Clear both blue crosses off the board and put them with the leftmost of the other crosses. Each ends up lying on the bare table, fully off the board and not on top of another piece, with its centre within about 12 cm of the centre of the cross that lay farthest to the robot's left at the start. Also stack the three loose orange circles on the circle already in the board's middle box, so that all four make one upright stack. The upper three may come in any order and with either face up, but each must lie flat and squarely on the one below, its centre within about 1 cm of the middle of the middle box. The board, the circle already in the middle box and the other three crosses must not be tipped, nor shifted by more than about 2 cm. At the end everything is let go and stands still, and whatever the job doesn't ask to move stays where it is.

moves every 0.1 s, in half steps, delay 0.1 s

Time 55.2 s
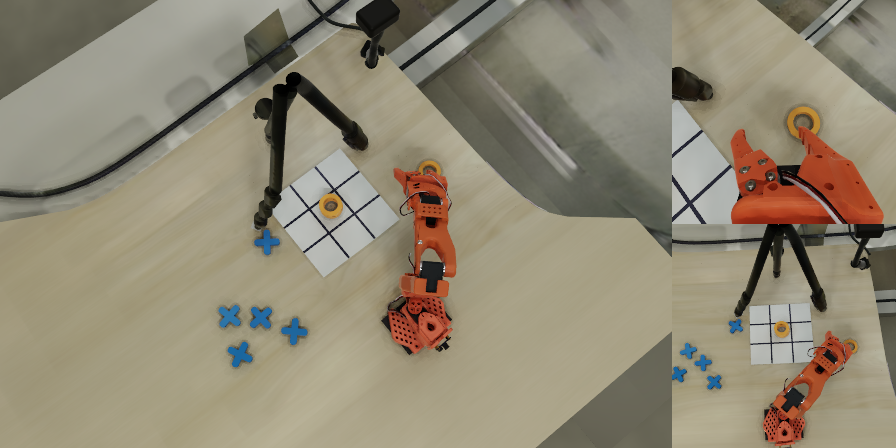C575 R537782351506578563600500491050

R527504502502512500500
R521508503502508500500
R518512502500506500500
R516514502500506500500
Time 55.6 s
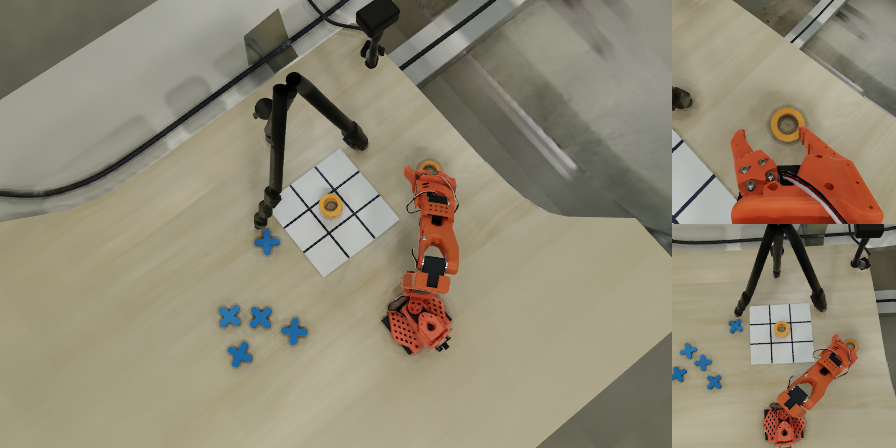C575 R542784352510578562599500484050

R515512504502506500500
R514512502500506500500
R514512502500506500500
R514508502502506500500
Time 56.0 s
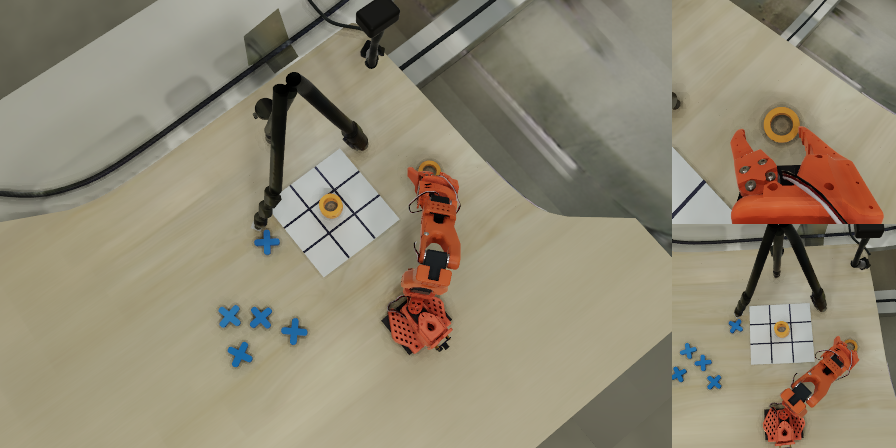C575 R543786352511578562598500482050

R510504501
R506502499
R506502499
R506500501
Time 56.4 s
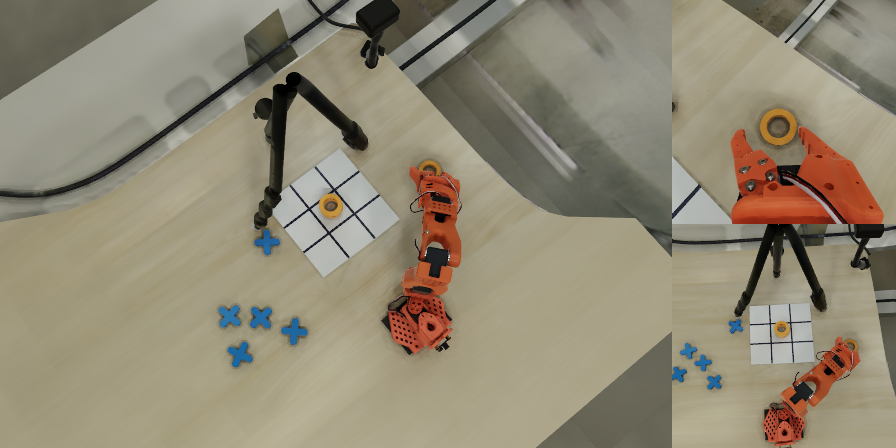C575 R544787352512577562598500481050

R506502499
hold
hold
hold
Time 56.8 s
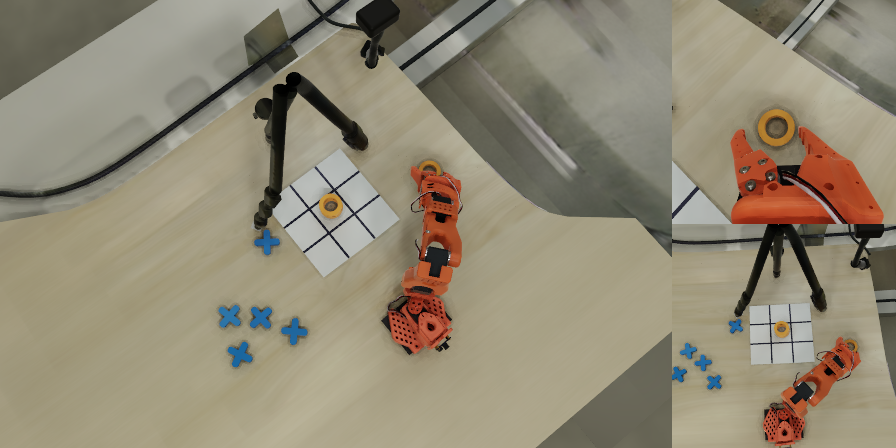C575 R545787353513577563598500480050

hold
R501508508
R504514516
R504518514
R505520509
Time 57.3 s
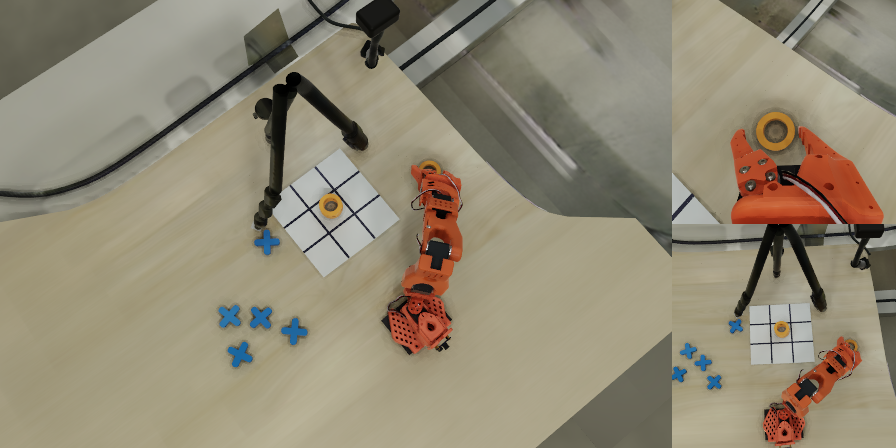C575 R545789354513577562598500480050

R502520502
R500518498498500500500
R499510496498500500475
R500504498498500500475
